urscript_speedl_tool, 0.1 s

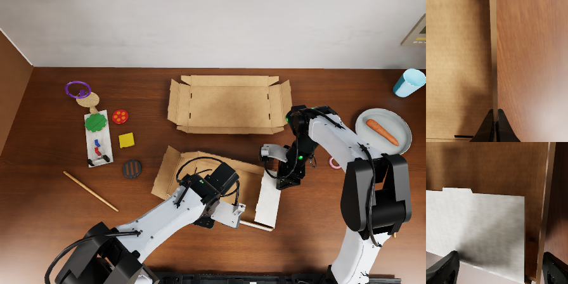R 196 808 251, -27 90 -34, 24 41 88, 65. L -29 814 155, 1 100 5, -26 5 -96, 3. Camera 868, -1 91 42, 100 1 0

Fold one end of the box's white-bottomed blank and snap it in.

speedl(in_tool([0.019, 0.012, 0.018, 0.03, -0.16, 0.20]), a=5) # right
rq_move(83) # right
speedl(in_tool([0.000, 0.000, 0.000, 0.00, 0.00, 0.00]), a=5) # left
rq_move(255) # left
